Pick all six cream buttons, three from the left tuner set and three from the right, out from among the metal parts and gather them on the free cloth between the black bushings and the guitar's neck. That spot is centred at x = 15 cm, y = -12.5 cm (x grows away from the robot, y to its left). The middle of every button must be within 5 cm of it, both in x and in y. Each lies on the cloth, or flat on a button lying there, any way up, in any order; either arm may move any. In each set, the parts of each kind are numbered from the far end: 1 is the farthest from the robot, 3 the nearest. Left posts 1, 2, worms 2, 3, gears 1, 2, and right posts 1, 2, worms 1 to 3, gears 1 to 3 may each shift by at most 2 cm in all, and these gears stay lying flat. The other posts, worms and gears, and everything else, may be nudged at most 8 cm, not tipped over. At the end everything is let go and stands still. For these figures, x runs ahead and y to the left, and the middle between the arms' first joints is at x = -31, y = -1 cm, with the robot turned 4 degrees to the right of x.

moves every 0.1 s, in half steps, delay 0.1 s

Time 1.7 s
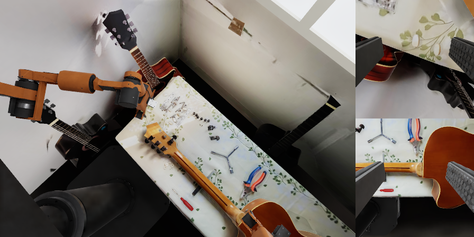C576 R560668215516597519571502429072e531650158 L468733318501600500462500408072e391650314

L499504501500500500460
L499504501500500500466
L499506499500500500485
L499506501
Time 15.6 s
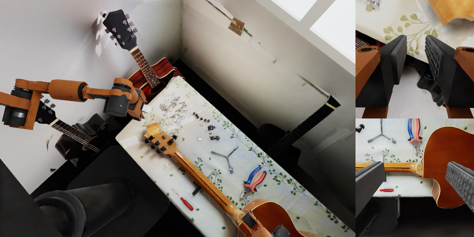C576 R560668215516597519571502429072e531650158 L463726310502600500470501405022e386654308

L496500501
hold
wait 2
L500526500e499500499
L500576503e496502496
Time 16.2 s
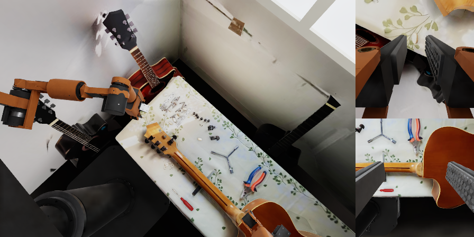C576 R560668215516597519571502429072e531650158 L462728311501600500470501405022e385654308

L497582503e494504494
L496538501e497502497
L500506500
hold
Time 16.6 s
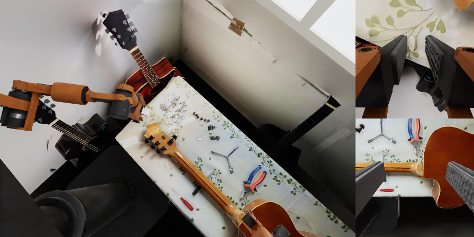C576 R560668215516597519571502429072e531650158 L461739311500600500470500405022e384654307

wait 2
L499502501
L500504503
L501504501
L501504501
L500504503
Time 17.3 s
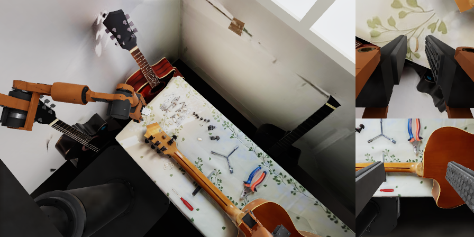C576 R560668215516597519571502429072e531650158 L461739311501600500470500405022e384654307

L500504500
L500504500
L500506500
L500506500
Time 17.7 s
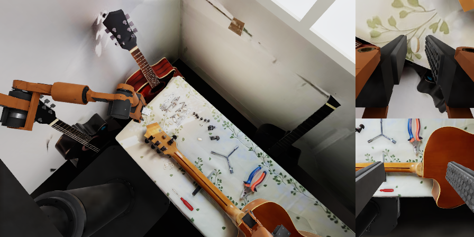C576 R560668215516597519571502429072e531650158 L461740311501600500470500405022e384654307

L500504500
L499504501
L499504501
L500504500e501496510
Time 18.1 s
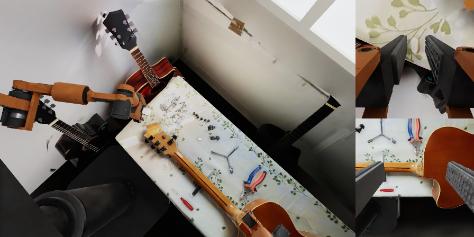C576 R560668215516597519571502429072e531650158 L461741311501600500470500405022e384654307

L500504500e501496510
L499504501
L500506500
L500506500
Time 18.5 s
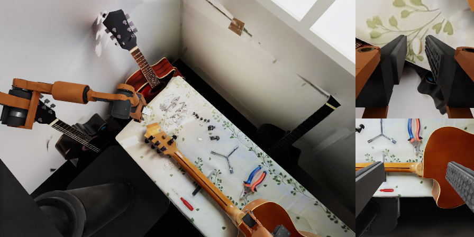C576 R560668215516597519571502429072e531650158 L461741312501600500470500405022e384654308

L500504500
L500504500
L500500500
L500500500
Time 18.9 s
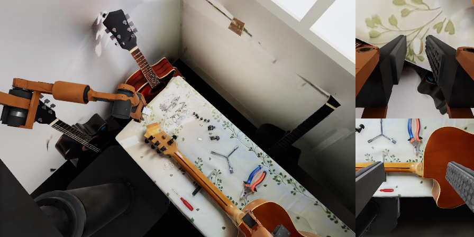C576 R560668215516597519571502429072e531650158 L461742312500600500470500405023e384654309

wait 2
L500500500500500500495
L500500500500500500495
L501502499500500500493
L500502500500500500493
L500500500500500500493
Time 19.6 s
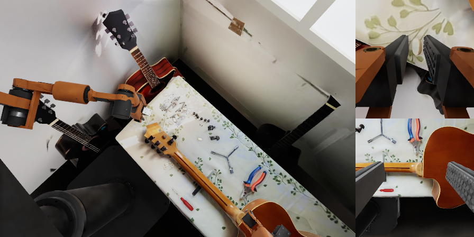C576 R560668215516597519571502429072e531650158 L461742312501600500470500405017e384654308

L500500500500500500494
L499502501500500500495
L499502501500500500495
L500500500500500500495
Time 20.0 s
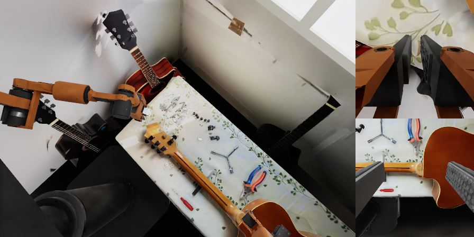C576 R560668215516597519571502429072e531650158 L462742311501600500470500404010e384654308

L500500500500500500495
L500500500500500500506
L500492500
L500484503
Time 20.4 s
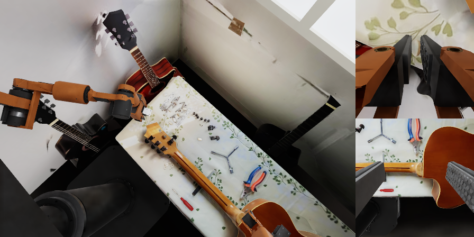C576 R560668215516597519571502429072e531650158 L461742312501600500470500404010e384654309

L499446501
L500408500
L501400499
L501400499
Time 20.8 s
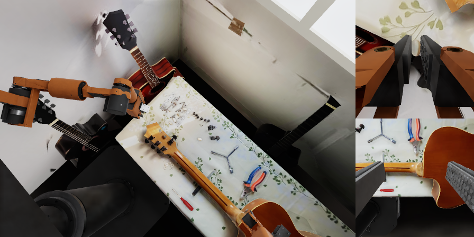C576 R560668215516597519571502429072e531650158 L461728312500600500470500405010e384653310

L500444500
L500488500
hold
hold
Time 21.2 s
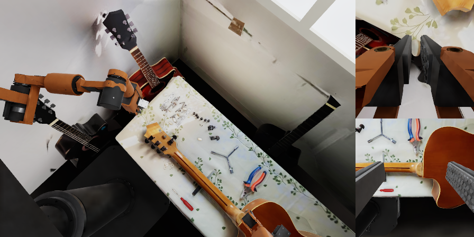C576 R560668215516597519571502429072e531650158 L461718313501600500470501405010e386652311

hold
L510504496e503500497
L536514485499498493500e511498492
L567524471497498486500e519498485
L594532459497498483500e534494478
L612534449496498479500e541492474
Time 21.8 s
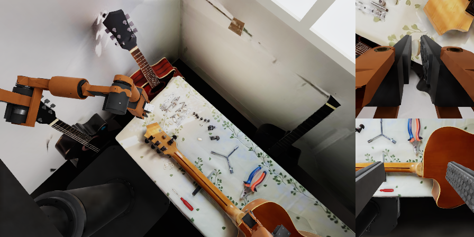C576 R560668215516597519571502429072e531650158 L471723308507600499472501404010e389652309

L624532440495500474500e543490469
L627530435496500473500e546488467
L624524429496500473500e548484467
L615516432495502474500e547482468
